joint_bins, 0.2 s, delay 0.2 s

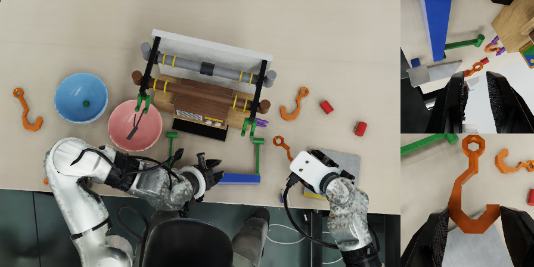R joints 0 -73 -8 -31 21 40 45, 268 -221 88, 54 32 -78, 80 -47 36, 47. L joints -115 52 -102 -46 73 -27 -41, 223 -24 124, 49 -51 -71, 87 32 37, 21. Camera 77 -5 940, 26 3 -97, 13 -99 0

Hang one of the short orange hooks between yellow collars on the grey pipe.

98 122 154 123 122 124 139 106 128 128 128 128 128 128 128 66
